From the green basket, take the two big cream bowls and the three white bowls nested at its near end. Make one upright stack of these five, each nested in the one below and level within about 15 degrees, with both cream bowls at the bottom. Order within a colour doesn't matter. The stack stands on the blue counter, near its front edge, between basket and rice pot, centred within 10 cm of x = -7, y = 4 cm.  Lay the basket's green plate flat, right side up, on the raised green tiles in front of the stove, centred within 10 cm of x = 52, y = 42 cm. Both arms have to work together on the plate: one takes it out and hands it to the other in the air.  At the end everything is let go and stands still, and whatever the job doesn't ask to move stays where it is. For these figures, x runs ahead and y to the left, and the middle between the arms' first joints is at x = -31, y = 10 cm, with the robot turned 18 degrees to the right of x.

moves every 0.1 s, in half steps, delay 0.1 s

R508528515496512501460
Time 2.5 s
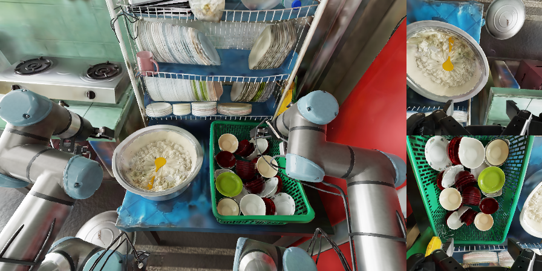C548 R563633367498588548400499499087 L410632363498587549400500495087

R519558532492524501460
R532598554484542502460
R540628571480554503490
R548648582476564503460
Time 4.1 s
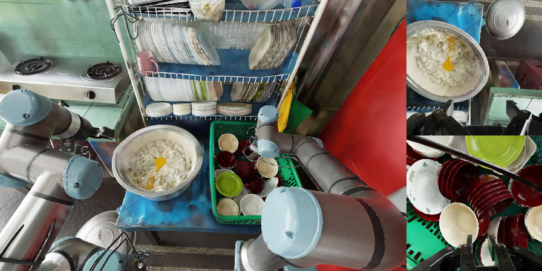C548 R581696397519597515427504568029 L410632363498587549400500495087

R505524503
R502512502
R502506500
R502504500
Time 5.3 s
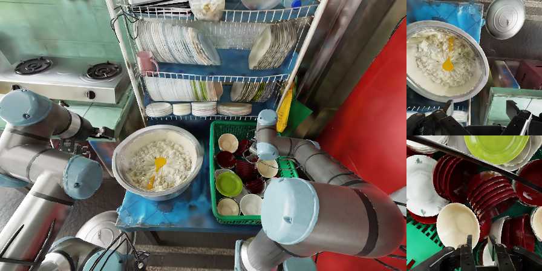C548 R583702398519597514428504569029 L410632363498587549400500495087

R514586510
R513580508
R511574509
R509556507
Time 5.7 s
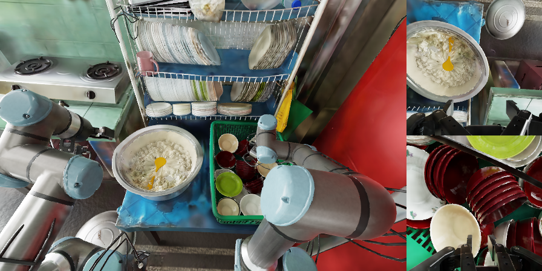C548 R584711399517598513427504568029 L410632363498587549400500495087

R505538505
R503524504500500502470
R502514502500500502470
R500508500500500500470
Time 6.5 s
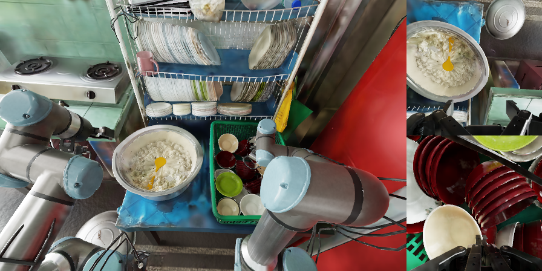C548 R585717400517598513427504568003 L410632363498587549400500495087

R490430497
R468402488
R449376479
R440366474
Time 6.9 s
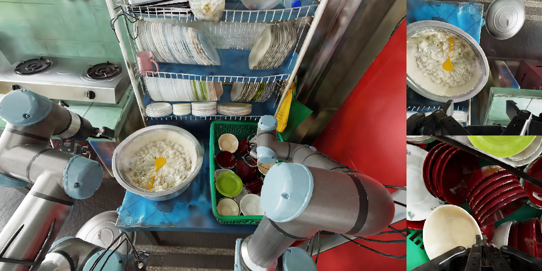C548 R584710399517598512427504568003 L410632363498587549400500495087

R435362471
R451394479
R466426485
R481456491
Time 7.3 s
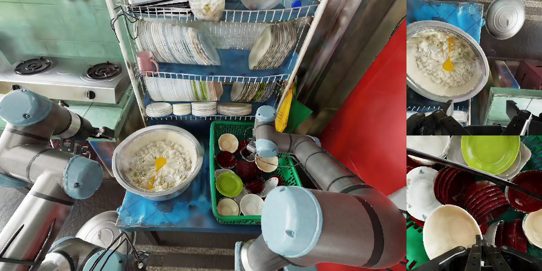C548 R577695396517598512427504568003 L410632363498587549400500495087

R489476495
R496486499
R498490500
R498494500
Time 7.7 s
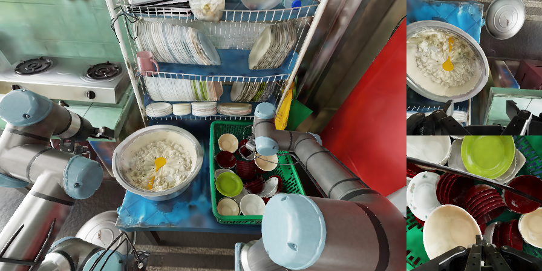C548 R575692395517598512427504568003 L410632363498587549400500495087

hold
hold
hold
hold
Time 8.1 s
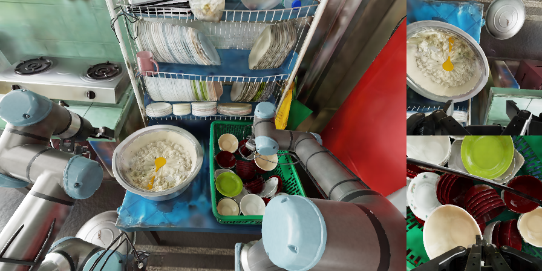C548 R575691395517598513427503568003 L410632363498587549400500495087

hold
R475484481497490496497
R448468461495478495497
R412446432491464491497
R384430409488452488497
R364426392488444486497
R352428381488440484497
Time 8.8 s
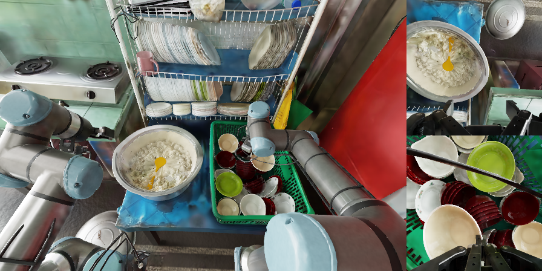C548 R566686388518598512419508558003 L410632363498587549400500495087

R343440375488438484497
R339452371488436484497
R334466370488436484497
R334478368486436484497
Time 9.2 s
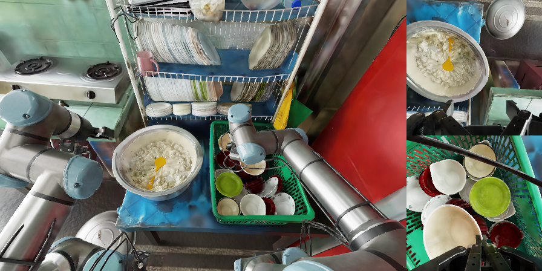C548 R547678374522597512408516536003 L410632363498587549400500495087

R332486366486436484497
R332490364485438482497
R332492364487438482497
R332496364487438482497
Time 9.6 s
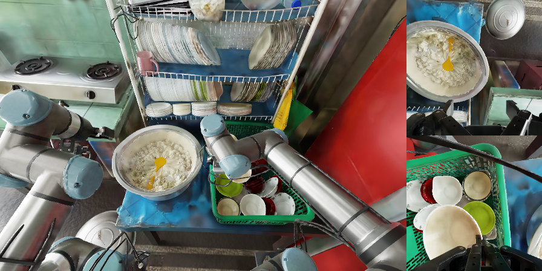C548 R529676360524596513403523513003 L410632363498587549400500495087

R332496364488438484497
R330496366488438484497
R330500366486438484497
R330506366485436482497
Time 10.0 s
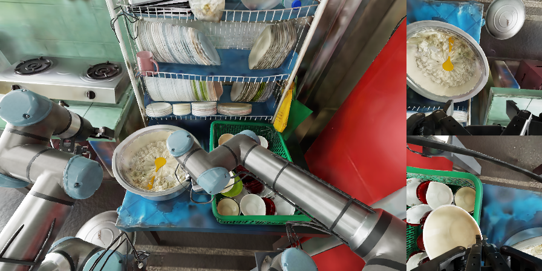C548 R509675344528595515406530486003 L410632363498587549400500495087

R352548383488444484497
R377590400490454487497
R415638429493468491497
R448672457495480495497
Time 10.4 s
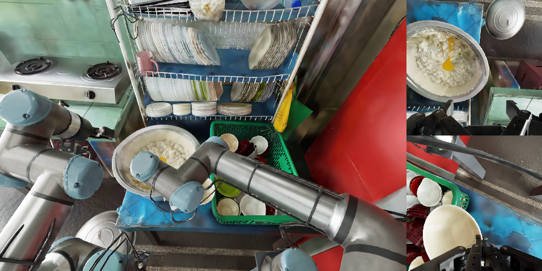C548 R488679328530594517415535460003 L410632363498587549400500495087

R474698473497490496497
R490710485498494498497
R497712492
R501712494
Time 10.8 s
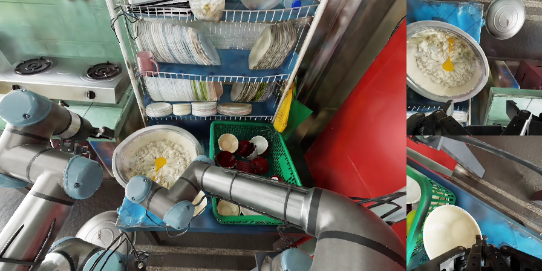C548 R482701325531594518418535455003 L410632363498587549400500495087

R503678495
R503644495
R503608495
R504580497
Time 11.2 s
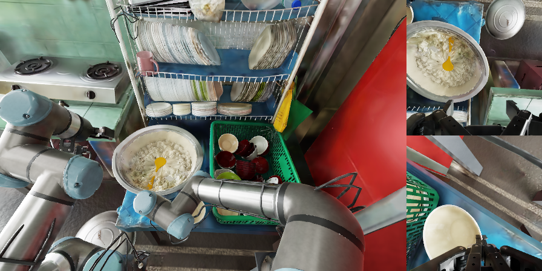C548 R482723324530594518418535454003 L410632363498587549400500495087

R504554497
R502534498
R502520498
R502512498
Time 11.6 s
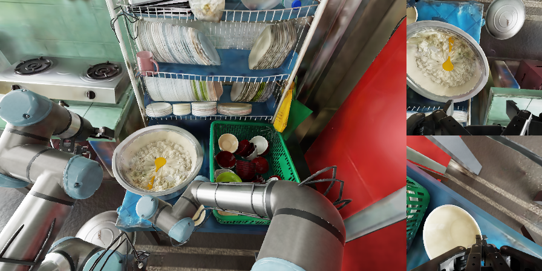C548 R482730324530594518418535454003 L410632363498587549400500495087

R502508498
R502506498
R502504498
hold
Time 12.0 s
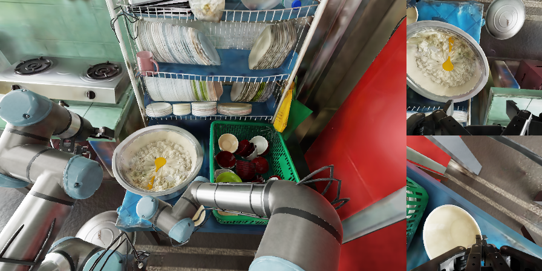C548 R483731324531594517418535454003 L410632363498587549400500495087

hold
hold
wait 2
R500498500502500500523
R500498500502500500523
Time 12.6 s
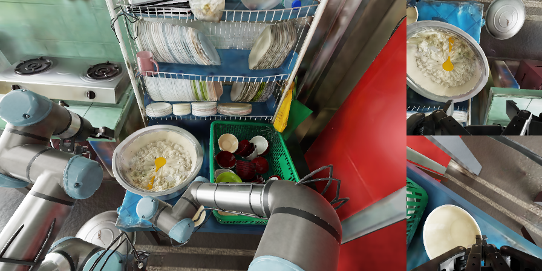C548 R483731324531594517419535454003 L410632363498587549400500495087

R500496500502500500523
R498494500500500500523
R489468495500500500509
R481440491
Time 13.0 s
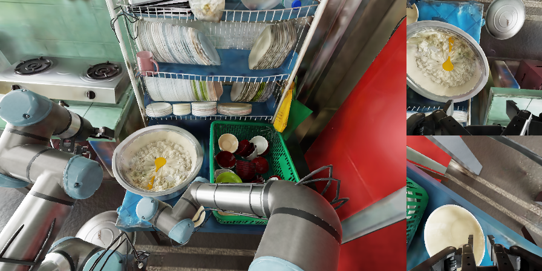C548 R483731324531593518419536454026 L410632363498587549400500495087

R474404489
R474378487
R483344492501500504500
R492318499501500508500
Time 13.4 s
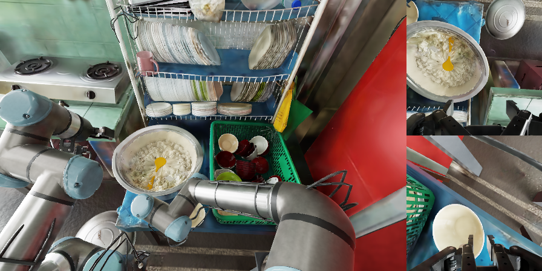C548 R480722323531593518419536454026 L410632363498587549400500495087

R506302515500500516500
R518292528501500522500
R549320564502500528500
R576350596502498532500
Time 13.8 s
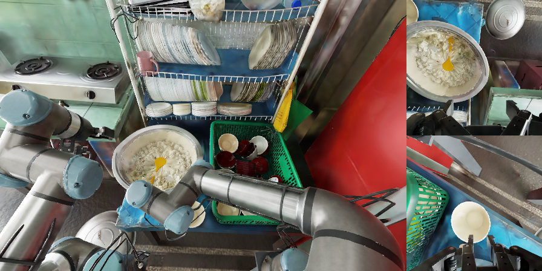C548 R480699324526595518417532454026 L410632363498587549400500495087

R602398625502498532500
R622436647502498532500
R631466657502498532500
R636482665502498530500
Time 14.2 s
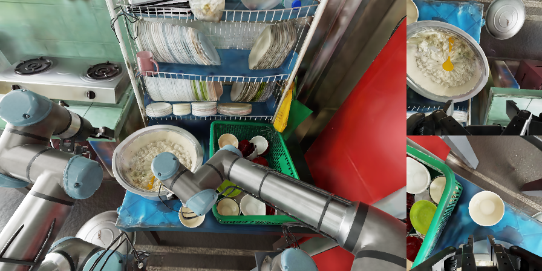C548 R491685338514597519414521454026 L410632363498587549400500495087

R639492668502498530500
R641496670502498530500
R643496670502498530500
R643496670502498530500
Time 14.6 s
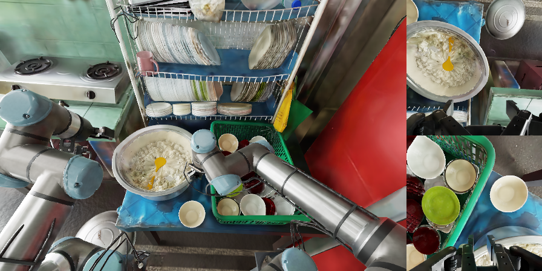C548 R507684358501598519412510453026 L410632363498587549400500495087

R643496670502498530500
R643498670504498530500
R643498672504498530500
R643496674504500530500
